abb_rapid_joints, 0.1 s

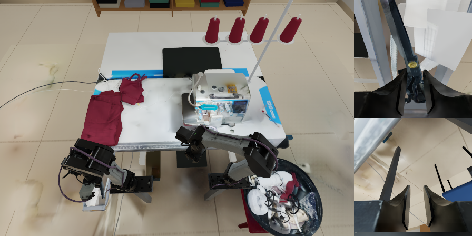R joints 55 82 48 -57 6 95, 109 -62 56, 8 -8 -99, -64 -77 1, 24. L joints 74 92 32 -33 -11 -110, 58 442 -40, -20 0 -98, -5 100 1, 28. Camera -179 42 971, 51 -3 -86, -4 -100 2
T_ROB_R: MoveAbsJ [55.4,81.6,47.8,-57.5,6.1,95.4], vmax, fine, tool0;
T_ROB_R: g_MoveTo 23.7;
T_ROB_L: MoveAbsJ [73.7,92.3,32.0,-33.2,-10.9,-109.6], vmax, fine, tool0;
T_ROB_L: g_MoveTo 28.4;

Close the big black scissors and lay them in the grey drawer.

T_ROB_R: g_MoveTo 24.0;
T_ROB_L: MoveAbsJ [74.1,93.4,30.6,-30.2,-10.8,-108.0], vmax, fine, tool0;
T_ROB_L: g_MoveTo 0.0;
